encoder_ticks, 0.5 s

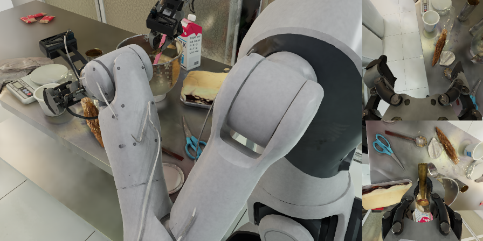R joints 51 -67 -26 -101 10 -36 53, 389 2 280, 15 29 -94, 92 30 24, 14. L joints 71 -55 -87 -136 57 21 -80, 458 246 247, 82 -12 -56, -14 -99 0, 121. Camera -102 600 677, 43 -62 -65, -82 -57 0
2625,1285,1754,895,2160,1643,2648,14,2853,1423,1056,505,2699,2284,1142,121

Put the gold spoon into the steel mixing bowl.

2505,1412,1744,967,2110,1620,2541,0,2853,1423,1056,505,2699,2284,1142,121
